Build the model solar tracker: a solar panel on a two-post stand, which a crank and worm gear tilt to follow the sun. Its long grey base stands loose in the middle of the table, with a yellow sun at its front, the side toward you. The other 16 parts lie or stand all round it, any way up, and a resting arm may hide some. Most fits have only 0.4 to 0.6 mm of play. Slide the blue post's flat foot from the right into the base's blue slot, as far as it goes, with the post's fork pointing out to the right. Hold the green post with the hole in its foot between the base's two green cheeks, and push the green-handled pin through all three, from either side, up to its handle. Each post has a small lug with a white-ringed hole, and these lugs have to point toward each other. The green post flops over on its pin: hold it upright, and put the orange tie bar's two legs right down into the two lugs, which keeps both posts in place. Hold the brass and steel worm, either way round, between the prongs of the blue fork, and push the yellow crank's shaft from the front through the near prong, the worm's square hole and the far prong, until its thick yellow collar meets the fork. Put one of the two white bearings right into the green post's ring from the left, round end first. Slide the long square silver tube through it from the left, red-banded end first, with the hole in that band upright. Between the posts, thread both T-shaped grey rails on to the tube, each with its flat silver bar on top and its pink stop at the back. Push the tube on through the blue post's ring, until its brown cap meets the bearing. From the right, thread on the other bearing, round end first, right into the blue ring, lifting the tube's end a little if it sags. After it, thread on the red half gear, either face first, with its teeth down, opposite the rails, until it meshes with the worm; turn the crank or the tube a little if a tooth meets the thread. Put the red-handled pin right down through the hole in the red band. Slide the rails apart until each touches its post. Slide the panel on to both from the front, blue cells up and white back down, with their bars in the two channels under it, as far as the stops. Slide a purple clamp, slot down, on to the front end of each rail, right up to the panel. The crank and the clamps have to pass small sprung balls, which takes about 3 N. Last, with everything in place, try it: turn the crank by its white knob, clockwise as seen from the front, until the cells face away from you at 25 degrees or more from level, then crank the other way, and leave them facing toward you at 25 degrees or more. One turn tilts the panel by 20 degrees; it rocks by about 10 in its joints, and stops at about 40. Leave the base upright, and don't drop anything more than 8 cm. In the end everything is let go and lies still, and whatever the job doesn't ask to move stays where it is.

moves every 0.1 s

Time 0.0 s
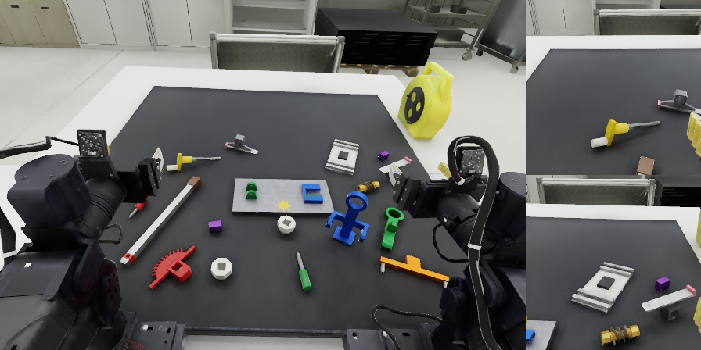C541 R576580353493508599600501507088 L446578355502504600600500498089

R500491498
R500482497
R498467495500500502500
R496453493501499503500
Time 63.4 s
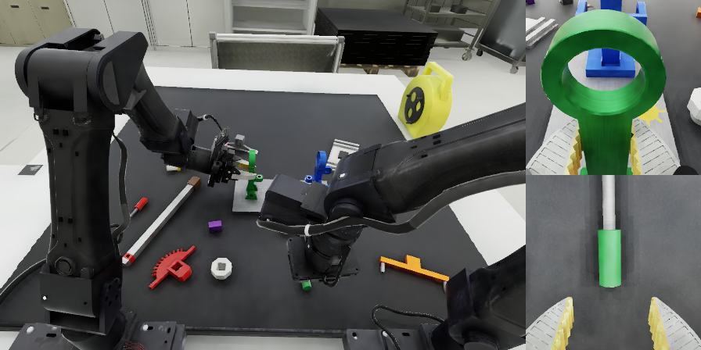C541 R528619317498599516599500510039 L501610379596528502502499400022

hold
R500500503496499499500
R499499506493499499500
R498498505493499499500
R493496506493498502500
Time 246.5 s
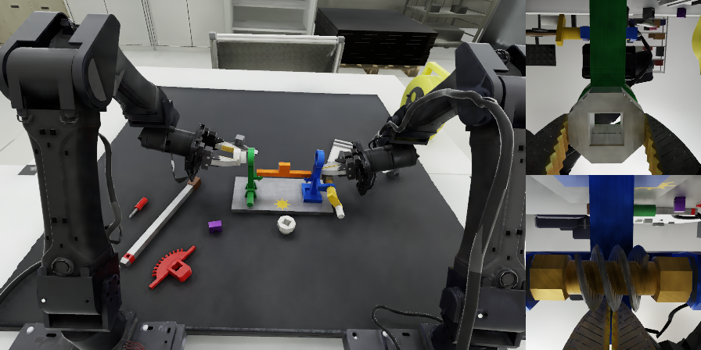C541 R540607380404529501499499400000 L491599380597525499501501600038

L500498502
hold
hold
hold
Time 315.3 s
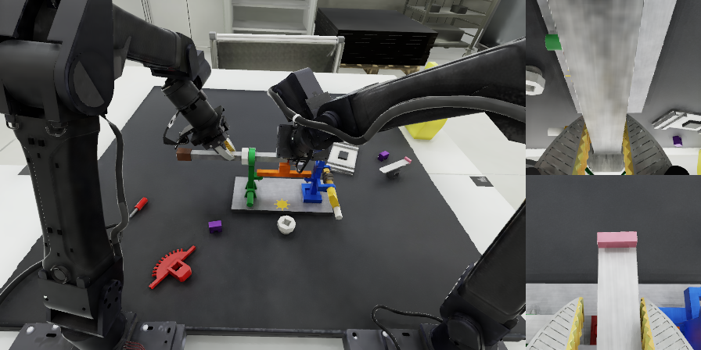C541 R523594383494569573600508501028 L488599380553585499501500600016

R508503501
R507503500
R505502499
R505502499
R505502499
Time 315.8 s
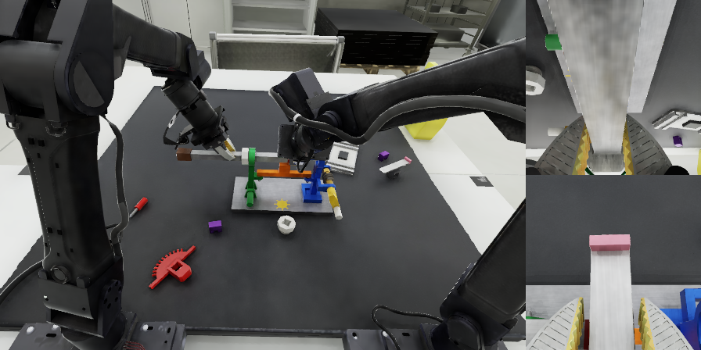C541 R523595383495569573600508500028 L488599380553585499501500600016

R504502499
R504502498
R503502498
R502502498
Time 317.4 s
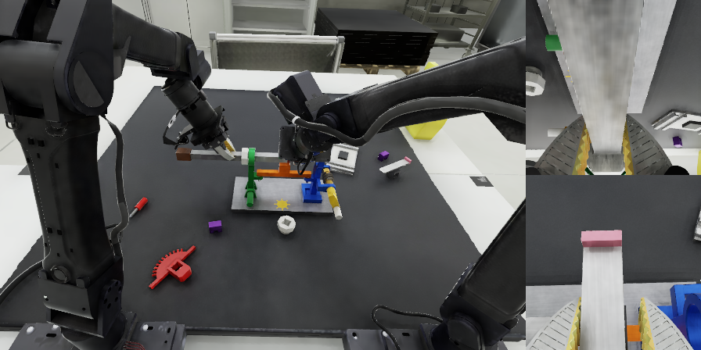C541 R525595383499568573600505497028 L488599380553585499501500600016

R481499499
R480499500
R479499499
R478498499
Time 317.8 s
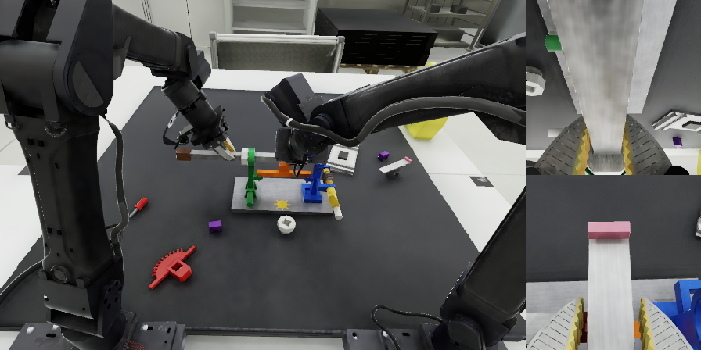C541 R524596382500569572600503496027 L488599380553585499501500600016

R478494501501499503500
R477494501501499503500
R477494501501499503500
R478494501501498503500
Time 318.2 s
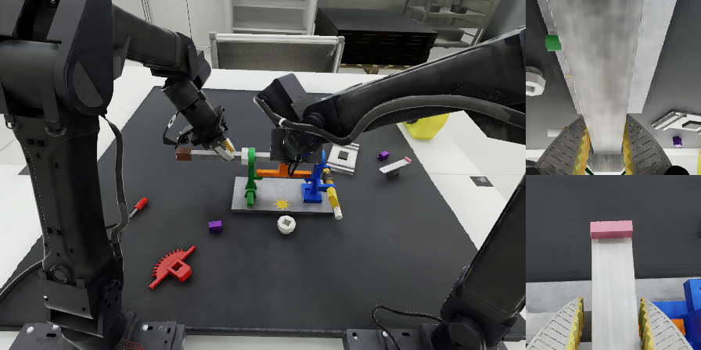C541 R521596382501569572600503495027 L488599380553585499501500600016

R477494501501498504500
R474494501501497504500
R475495500500497504500
R475496500500497504500
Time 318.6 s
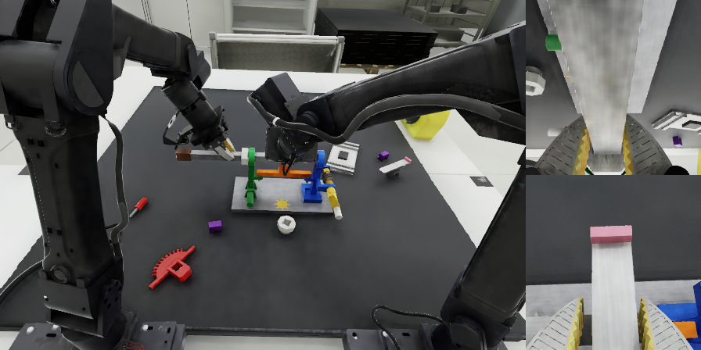C541 R519596383501569573600503496027 L488599380553585499501500600016

R475496500500498504500
R476496500500498503500
R476496499500498503500
R476496499500498503500
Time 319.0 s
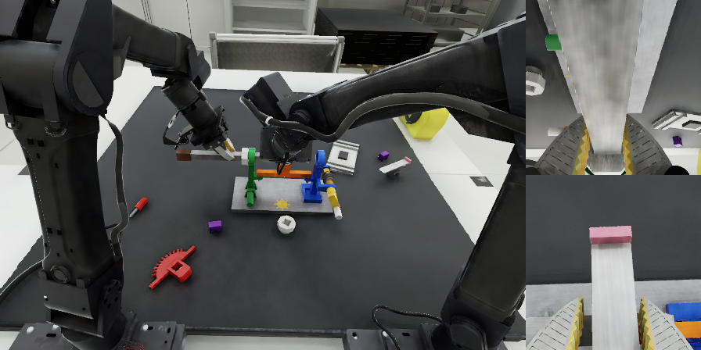C541 R516596383501569573600503496027 L488599380553585499501500600016

R477496500501498504500
R477496500501498504500
R476496500500498504500
R476496500500497504500
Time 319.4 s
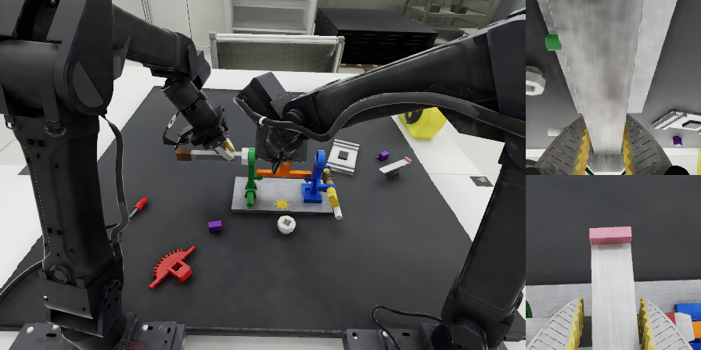C541 R513596383501569573600503495027 L488599380553585499501500600016

R479496499500497503500
R482496499500498503500
R482496499500498503500
R483496499501498504500
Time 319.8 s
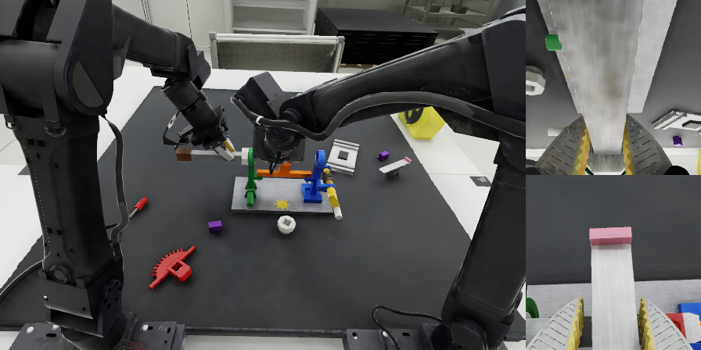C541 R512596383501569572600503496027 L488599380553585499501500600016

R483496499501498504500
R487496499500498503500
R491496501500498503500
R495497501
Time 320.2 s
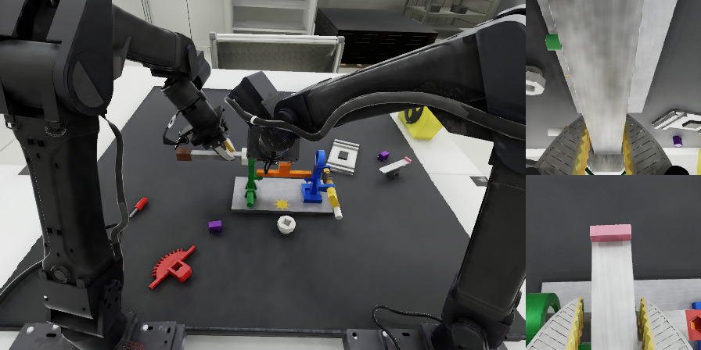C541 R509595382499569572600505497027 L488599380553585499501500600016

R497497501
R498497501
R499497501
R500498501
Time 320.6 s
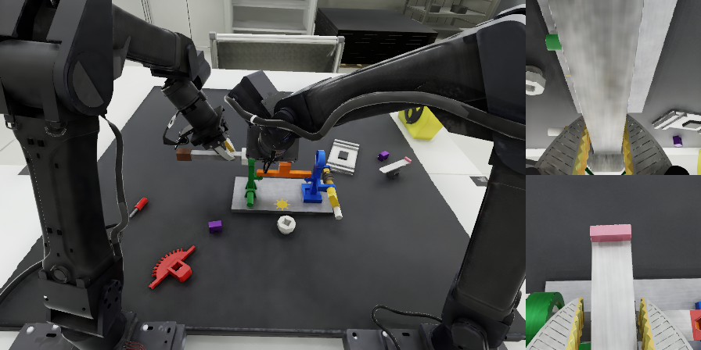C541 R509595382497569572600506498027 L488599380553585499501500600016

R500498501
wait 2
R501494495
R502489489
R502484484
R504479482
R505476483
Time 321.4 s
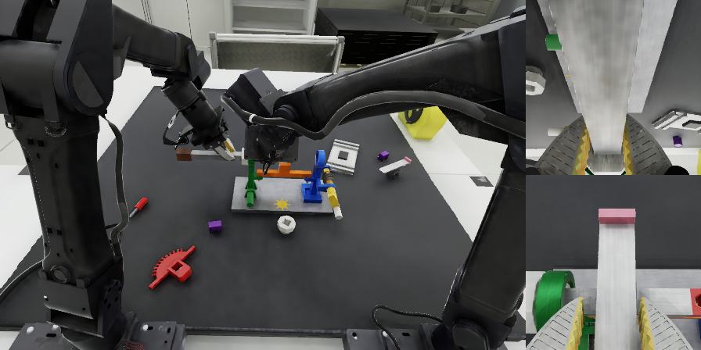C541 R507592378496570571600506500027 L488599380553585499501500600016

R507476483502503500500
R514474492501506500500
R519469502502510500500
R530471515503515501504
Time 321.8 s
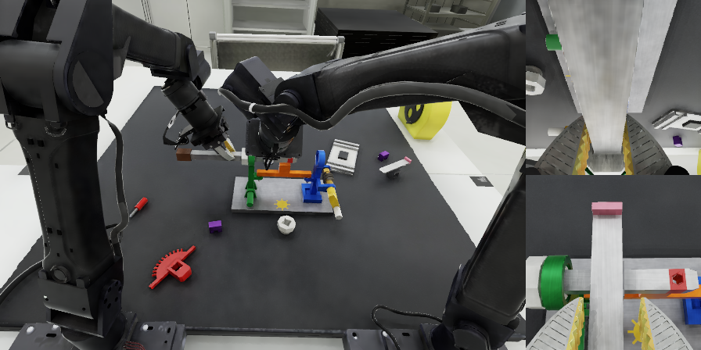C541 R509587375499572570600504497028 L488599380553585499501500600016

R539478522503519501500
R541486522502519501500
R543492522502519500509
R544498522501519499509
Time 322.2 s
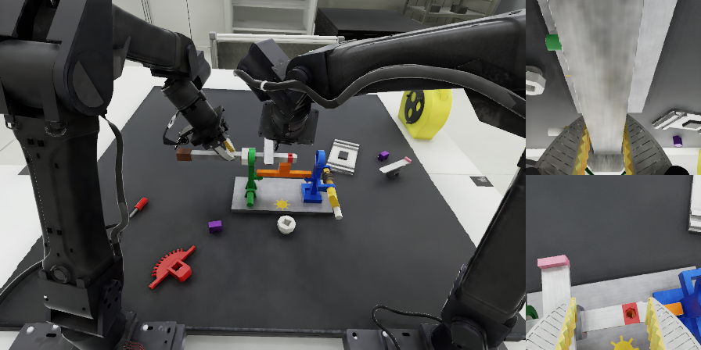C541 R518583380508571570598506483035 L488599380553585499501500600016

R545502521501519498500
R546507521500520497507
R547511519499520497507
R547511518499520497500
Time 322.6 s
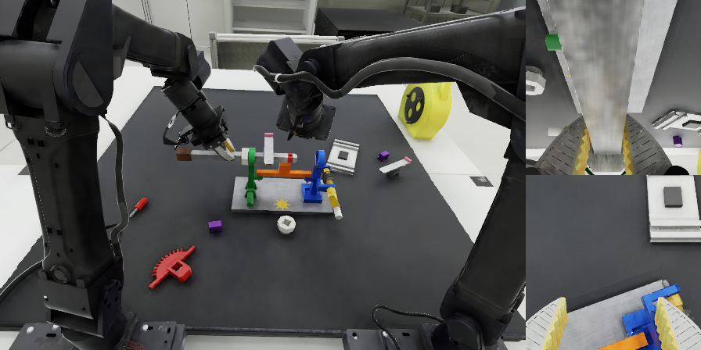C541 R531585388522572566593505464046 L488599380553585499501500600016

R548511517500520497500
R549512516500519497500
R550513515500519497500
R551515513499519496500
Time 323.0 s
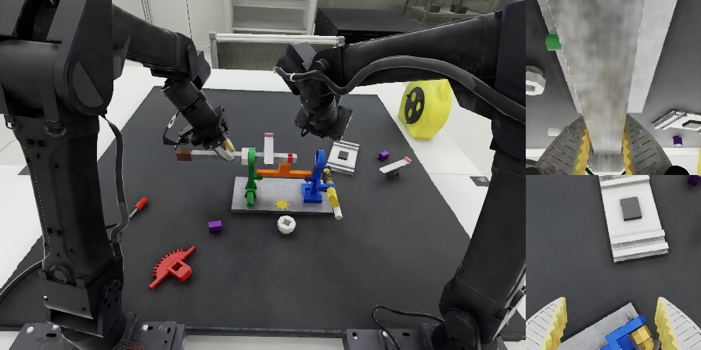C541 R544588393533572561585505448046 L488599380553585499501500600016

R550517511499519496500
R550517510500519496500
R551517508500519496500
R551518507500519497500
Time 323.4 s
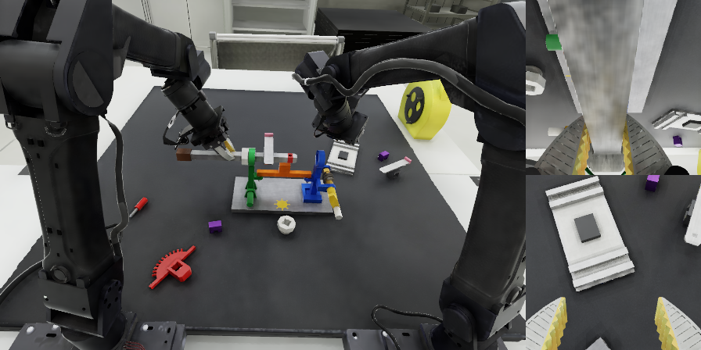C541 R558594397544572553575503434046 L488599380553585499501500600016

R551519506500518497500
R550522504500517496500
R550524501499517496500
R550527498498517496500
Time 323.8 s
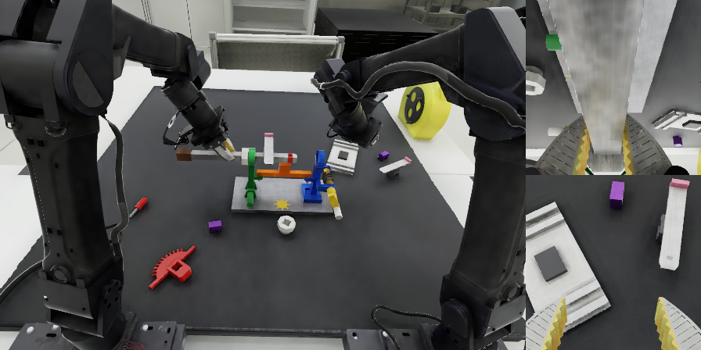C541 R571599400552572546563504423046 L488599380553585499501500600016

R548530495497515496500
R543530493497513496500
R537529489496511495500
R532528488496509495500
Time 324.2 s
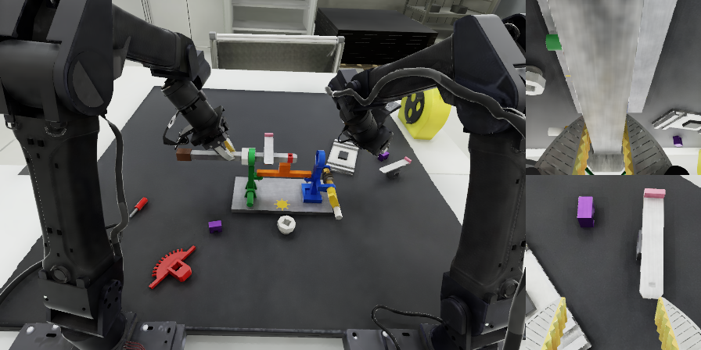C541 R580604402556572541555505417046 L488599380553585499501500600016

R527523487496508495500
R524521487495507496500
R522520488496506496500
R521520488496505496500
